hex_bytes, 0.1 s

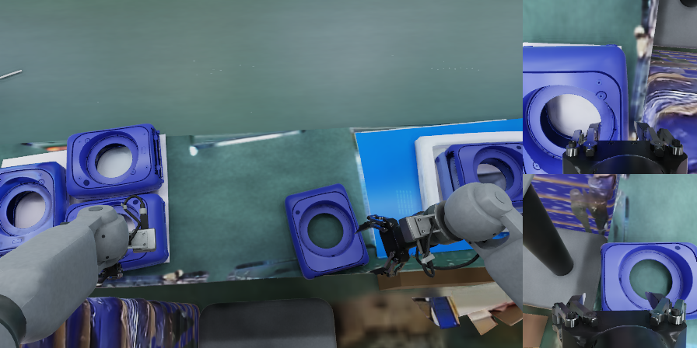R 227 931 127, -44 89 -11, -25 -1 97, 86. L -335 967 111, -22 98 -3, 15 0 -99, 48. Camera 1045, 0 95 32, 100 0 0

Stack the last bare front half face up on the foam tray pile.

8008008008008008000257DE7FC73C8047F980172E
